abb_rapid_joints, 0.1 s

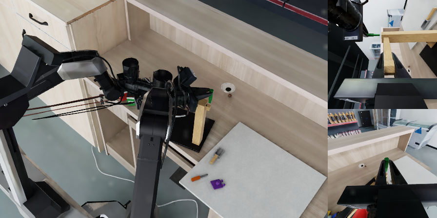R joints 35 132 -71 -63 -65 3, 508 -173 304, 86 -50 -13, -50 -86 -2, 11. L joints -28 154 -89 -70 -43 95, 487 -51 221, 33 -94 0, 1 0 -100, 18. Camera -151 -547 1073, 50 43 -75, 65 -76 0
T_ROB_R: MoveAbsJ [35.0,132.5,-70.6,-63.0,-64.7,3.3], vmax, fine, tool0;
T_ROB_R: g_MoveTo 11.0;
T_ROB_L: MoveAbsJ [-28.0,154.2,-88.8,-69.9,-42.9,94.5], vmax, fine, tool0;
T_ROB_L: g_MoveTo 17.9;

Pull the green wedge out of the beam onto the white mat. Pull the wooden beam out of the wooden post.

T_ROB_R: g_MoveTo 0.0;
T_ROB_L: MoveAbsJ [-27.2,153.3,-86.2,-71.4,-43.8,94.3], vmax, fine, tool0;
T_ROB_L: g_MoveTo 0.0;
